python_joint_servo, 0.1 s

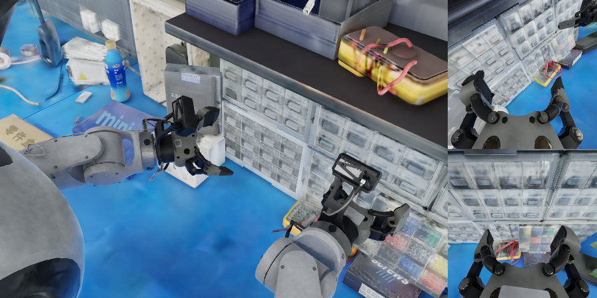R joints -66 -43 60 -112 -48 36 12, 570 -264 274, 100 0 -6, 0 -100 0, 121. L joints 69 -62 -53 -113 84 2 -18, 495 22 275, 82 -57 -4, -54 -74 -39, 121. Camera 1 -416 851, 55 50 -67, 67 -74 0
right.servo_j([-1.149, -0.757, 1.039, -1.948, -0.837, 0.633, 0.215])
right.gripper.move(0.121)
left.servo_j([1.197, -1.089, -0.927, -1.981, 1.458, 0.033, -0.308])
left.gripper.move(0.121)

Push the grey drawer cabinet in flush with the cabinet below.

finish()
